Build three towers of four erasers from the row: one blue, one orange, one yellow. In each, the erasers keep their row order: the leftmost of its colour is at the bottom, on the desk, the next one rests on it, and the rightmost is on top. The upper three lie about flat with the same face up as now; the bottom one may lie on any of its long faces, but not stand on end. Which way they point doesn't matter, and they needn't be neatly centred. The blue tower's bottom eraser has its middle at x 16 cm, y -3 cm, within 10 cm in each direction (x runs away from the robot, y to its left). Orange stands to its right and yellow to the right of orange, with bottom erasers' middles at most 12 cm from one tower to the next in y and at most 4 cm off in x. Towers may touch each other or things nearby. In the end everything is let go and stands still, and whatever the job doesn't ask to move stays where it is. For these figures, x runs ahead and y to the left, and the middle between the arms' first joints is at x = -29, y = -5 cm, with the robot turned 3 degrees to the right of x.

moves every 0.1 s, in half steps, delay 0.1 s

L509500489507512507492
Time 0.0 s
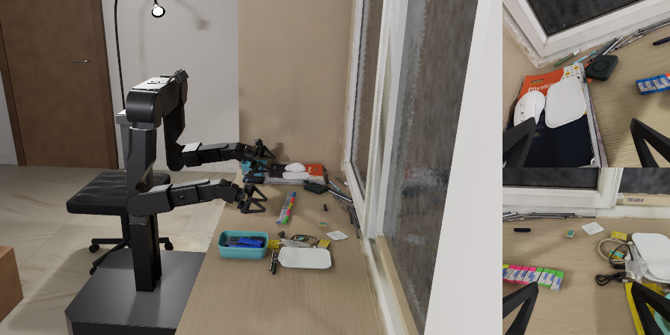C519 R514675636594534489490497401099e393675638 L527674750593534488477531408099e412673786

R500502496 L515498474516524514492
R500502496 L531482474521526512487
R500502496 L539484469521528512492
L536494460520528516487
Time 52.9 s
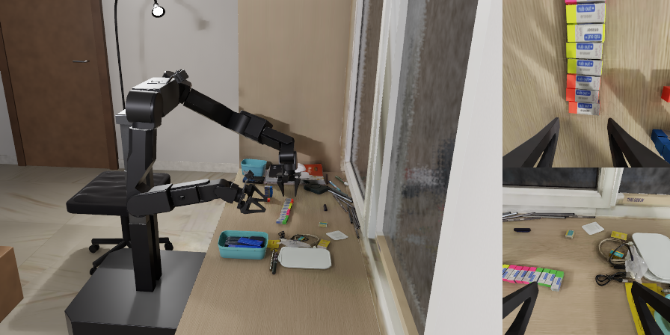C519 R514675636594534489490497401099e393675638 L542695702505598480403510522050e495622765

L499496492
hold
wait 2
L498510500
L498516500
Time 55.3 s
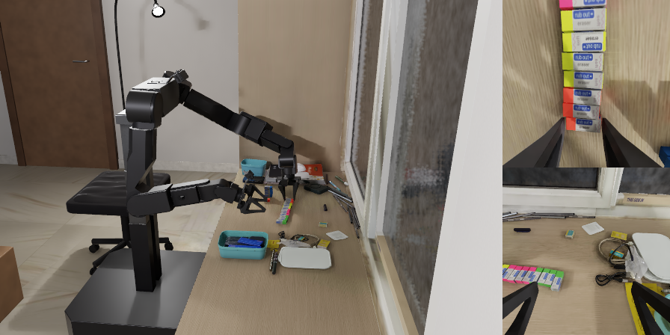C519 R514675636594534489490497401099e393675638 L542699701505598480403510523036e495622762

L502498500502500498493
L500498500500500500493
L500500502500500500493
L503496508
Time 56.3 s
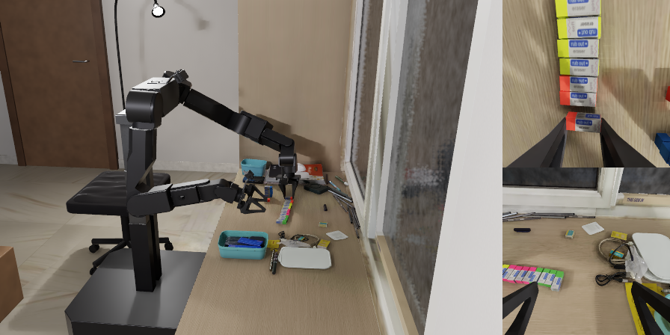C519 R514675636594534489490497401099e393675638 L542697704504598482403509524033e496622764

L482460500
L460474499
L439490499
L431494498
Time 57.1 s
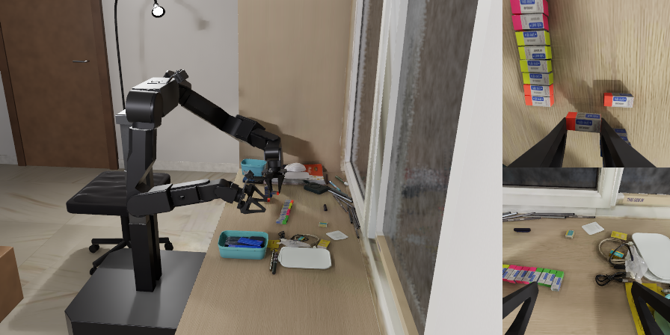C519 R514675636594534489490497401099e393675638 L526691702506598482403510523033e489630777

L468500504
L476502505
L483504506
L487504510
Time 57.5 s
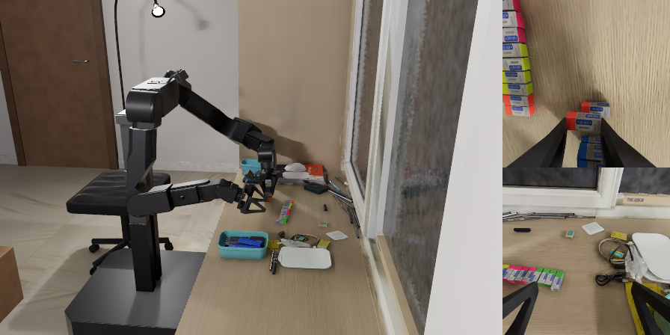C519 R514675636594534489490497401099e393675638 L519692701506598481403510524033e487634779

L491502511
L493506511
L495510511
L497512510
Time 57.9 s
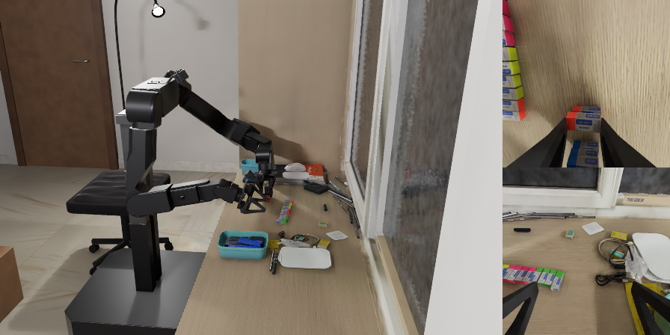C519 R514675636594534489490497401099e393675638 L517693700505598481403510524033e485635779

L499508510
L501502510
L503500510
L503500512
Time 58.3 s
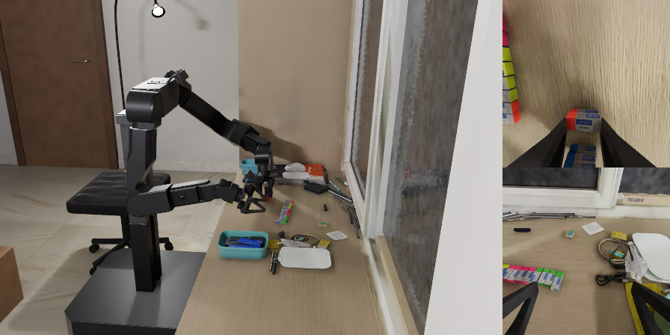C519 R514675636594534489490497401099e393675638 L516695700505598480403510524033e485636780

L503500510
L503500510
L501500510
L501500506
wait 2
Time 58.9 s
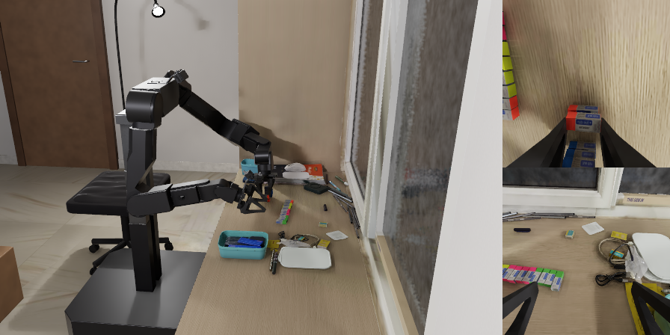C519 R514675636594534489490497401099e393675638 L516695702506598481403510523033e485636780

hold
L500504500500498500507
L502510502
L498510500500500500525
L500506502500500502525
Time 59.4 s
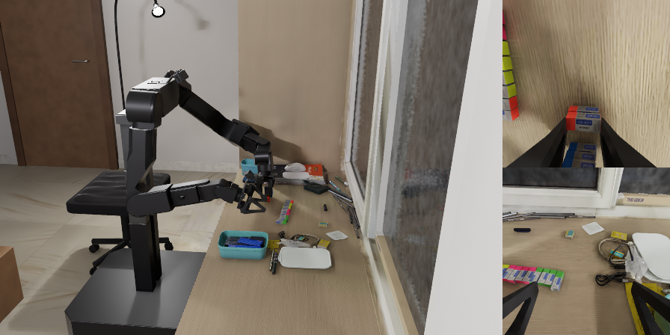C519 R514675636594534489490497401099e393675638 L516696702507598481403511523037e484636780

L500502500500500502516
hold
hold
hold
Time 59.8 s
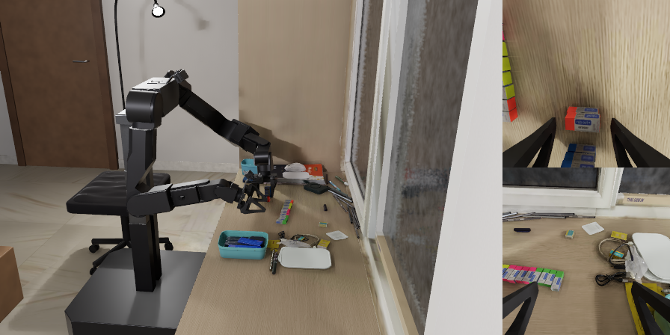C519 R514675636594534489490497401099e393675638 L516696702506598480403511523057e484636780

hold
L504488500
L508474499
L530464495
L553456490
L573466488
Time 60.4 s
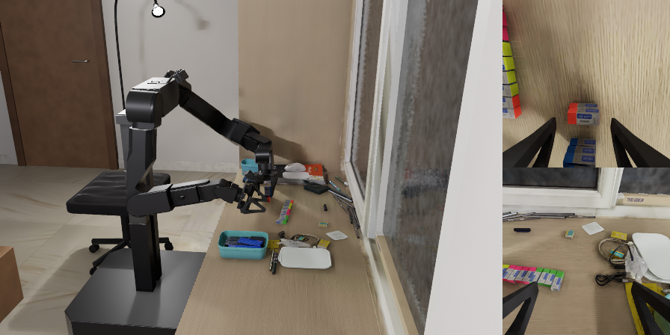C519 R514675636594534489490497401099e393675638 L518692702505598481403509524057e486634780

L574480477
L568496476500498500493
L562504483502498500493
L549506490502498500495
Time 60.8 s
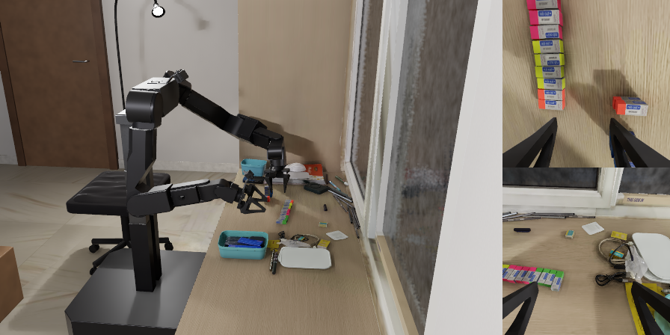C519 R514675636594534489490497401099e393675638 L531689700506598480403510523052e491627773

L539508491
L529510491
L523508489
L519506488
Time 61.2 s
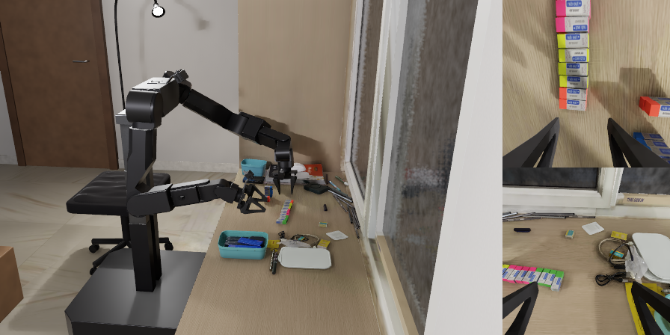C519 R514675636594534489490497401099e393675638 L538691699506598480403510522050e494624767

L517504490
L513506490
L511508489
L509510489
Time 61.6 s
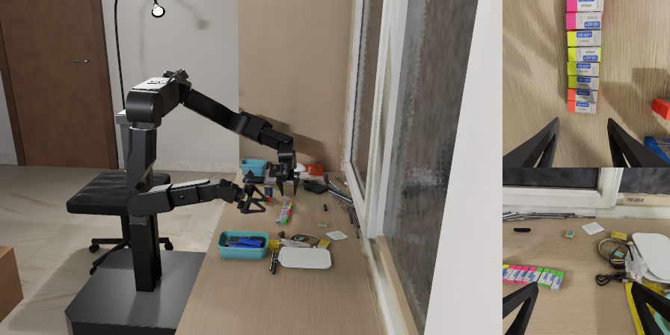C519 R514675636594534489490497401099e393675638 L541693699506598480403510522050e495622764

L507506489
L505500491
L503496492
L501496490
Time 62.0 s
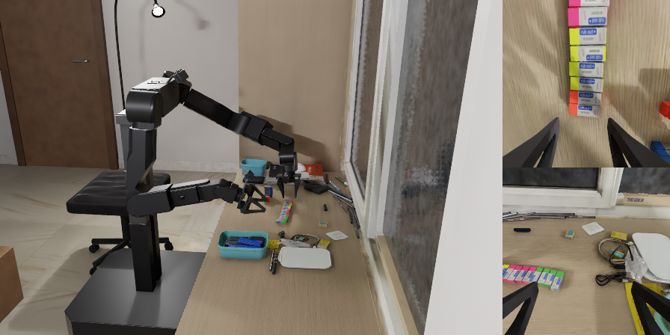C519 R514675636594534489490497401099e393675638 L542695699505598480403510521050e496622762

L501496490
L501494490
L501496490
L501496494
hold
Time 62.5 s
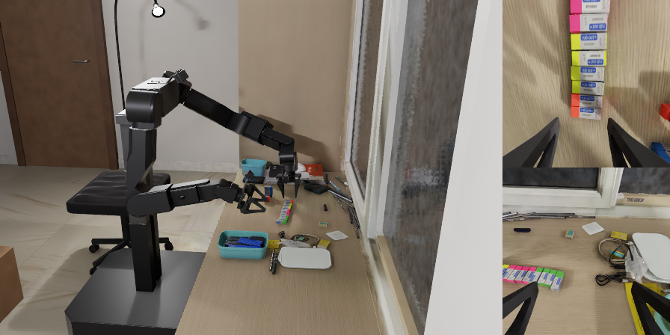C519 R514675636594534489490497401099e393675638 L542694697506598480403510522050e496621761

hold
hold
L498508500
L498514500
L496520500
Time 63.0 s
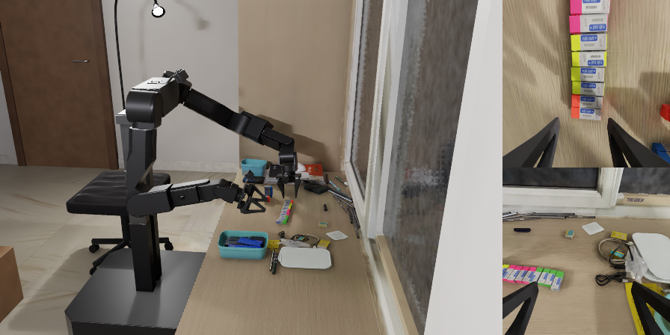C519 R514675636594534489490497401099e393675638 L542695697506598480403510523050e496621761

L494522499
L496520498
L494522499
L494520499
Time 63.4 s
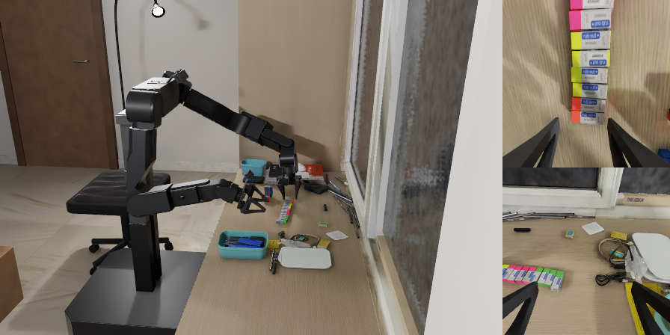C519 R514675636594534489490497401099e393675638 L543697697507598480403511523050e496621760

L492516499
L492512501
L492510501
L492510501
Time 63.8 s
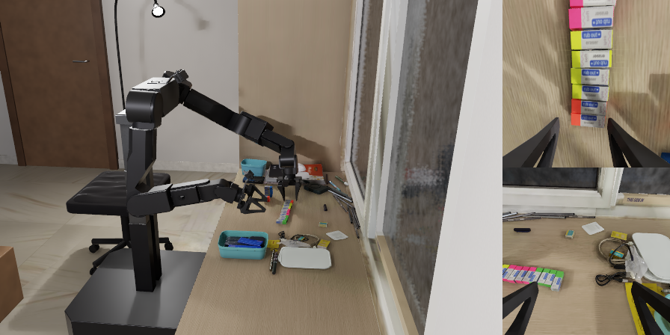C519 R514675636594534489490497401099e393675638 L543698697507598480403511523050e496621759

L492510501
L494508501
L498504500
hold
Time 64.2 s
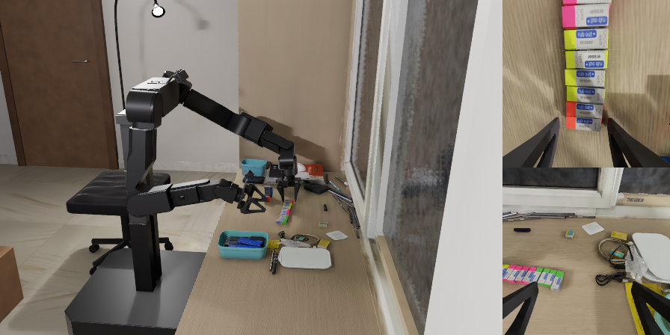C519 R514675636594534489490497401099e393675638 L542699697506598480403510523050e496622759

hold
L500500500500502500476
L500500500500502500476
L500498500500500500488
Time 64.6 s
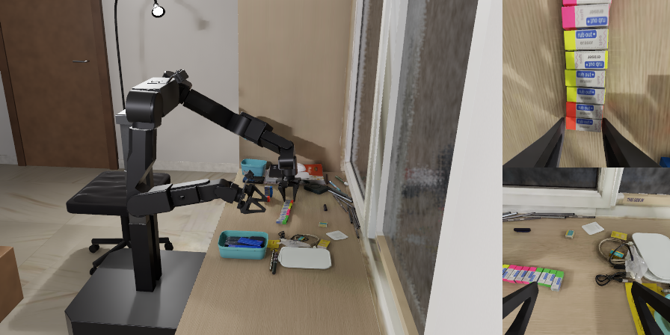C519 R514675636594534489490497401099e393675638 L542699697506598480403510523036e496622759

L500498500500500500493
L500498498500500500493
L500498500500500500493
L503496508
L506494515
L510484519
L515478522
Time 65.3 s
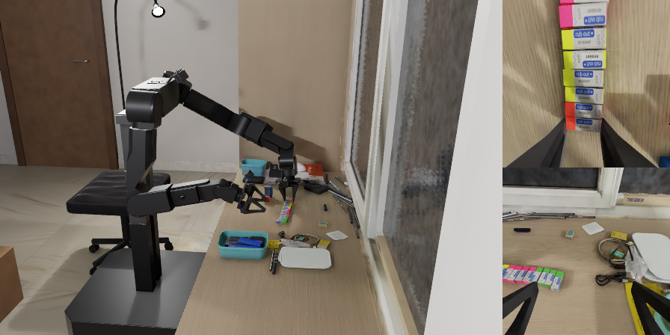C519 R514675636594534489490497401099e393675638 L542699697505598481403510524034e496622759

L519464524
L523454522
L506452513
L487454508
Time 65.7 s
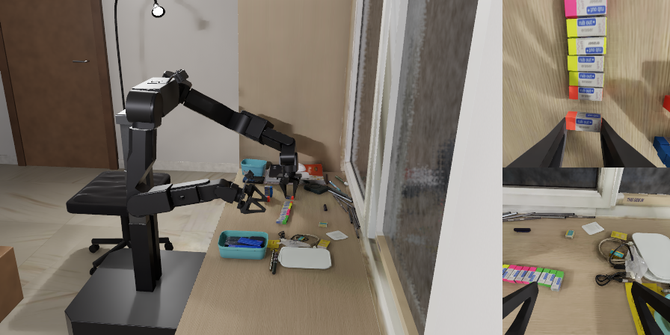C519 R514675636594534489490497401099e393675638 L543694700504598483403509523034e496621762

L462462506496500496490
L441476509
L428488506494504501490
L430488504494504499490
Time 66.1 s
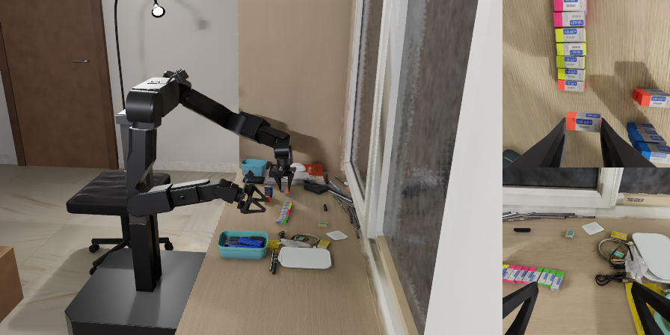C519 R514675636594534489490497401099e393675638 L535688701506598483403509522034e493625771

L438490505
L444496504
L455500507
L467502508
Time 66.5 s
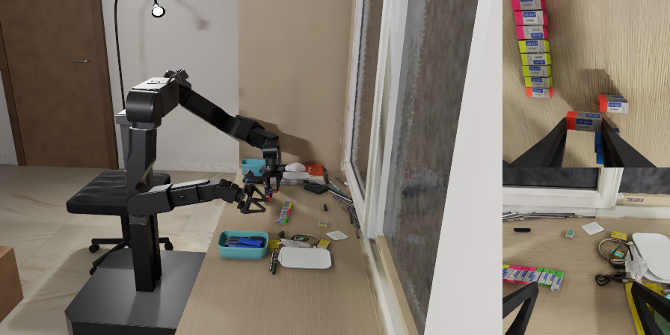C519 R514675636594534489490497401099e393675638 L524688701506598481403511523034e489631777

L475502509
L479504510
L483506512
L487504514e500490516
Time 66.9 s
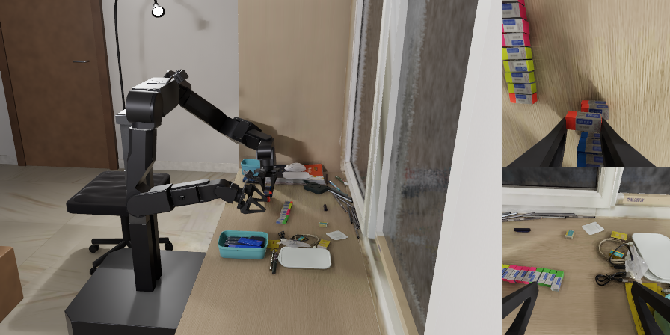C519 R514675636594534489490497401099e393675638 L518689700506598480403510524034e487633779

L493506513e504488516
L494510517
L499508510
L499506512
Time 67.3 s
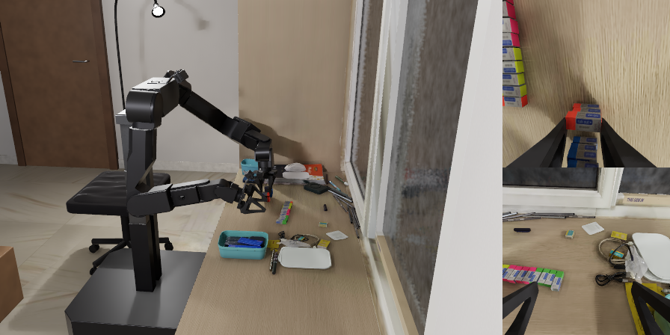C519 R514675636594534489490497401099e393675638 L517691700505598479403510523034e486633781

L499504512
L499502512
L499504512
L499504512
L499504512
L499502510
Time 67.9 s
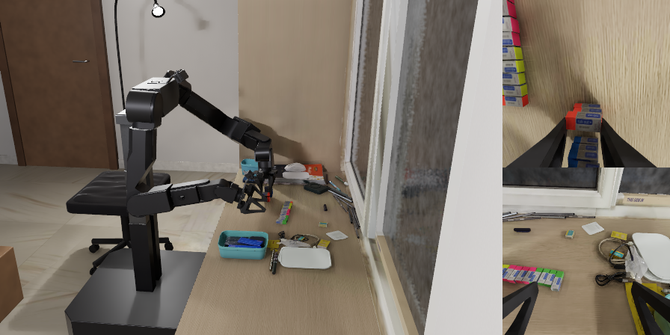C519 R514675636594534489490497401099e393675638 L517691701506598480403511523034e486633781

L499500506
hold
hold
hold
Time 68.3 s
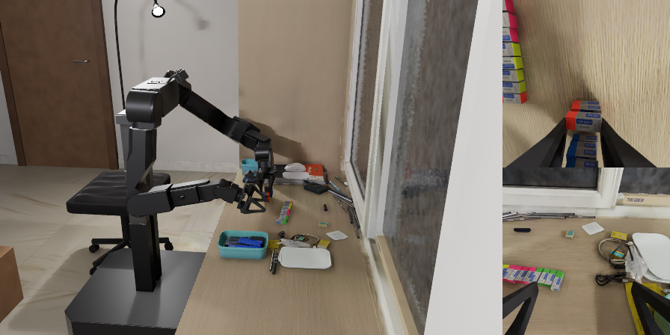C519 R514675636594534489490497401099e393675638 L517691702506598480403511523034e486633782

hold
L500506500500500502507
L500512502
L500510502502500500525
L500508502502500500524
L502504500500500500516
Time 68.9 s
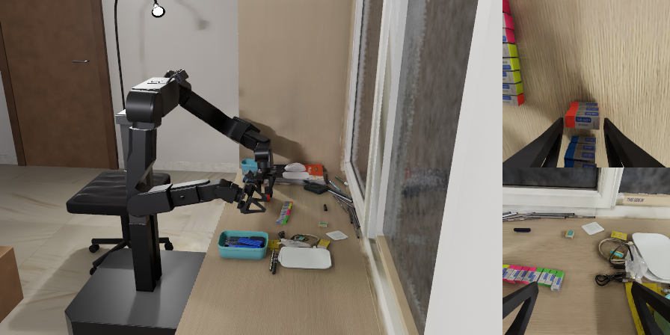C519 R514675636594534489490497401099e393675638 L516692702506598480403511524049e486633782

hold
hold
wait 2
L506488499
L508474497
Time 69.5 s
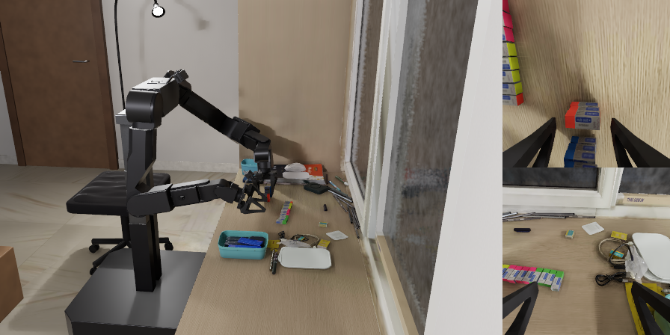C519 R514675636594534489490497401099e393675638 L516693702506598480403511524057e486633782

L529464487
L550458480
L571470474
L570484460498498500500
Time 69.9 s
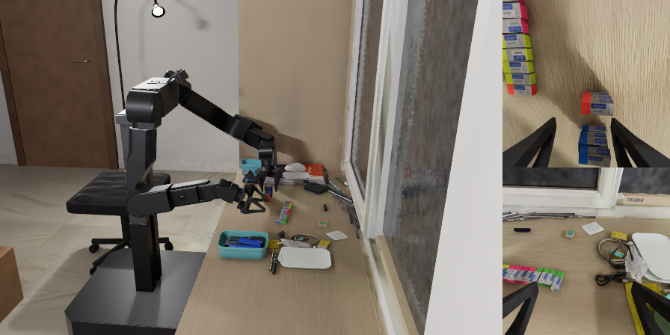C519 R514675636594534489490497401099e393675638 L522689702506598481403510524057e489630780

L566500464500496500493
L561504473500496500493
L546506481500498500495
L536508482
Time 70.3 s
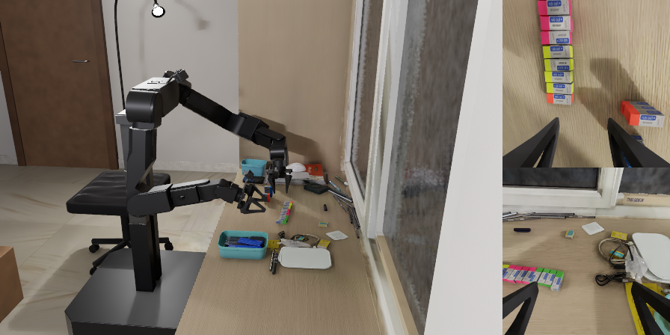C519 R514675636594534489490497401099e393675638 L533689698506598480403510522050e493625770

L528506481
L524504481
L520500482
L516498482
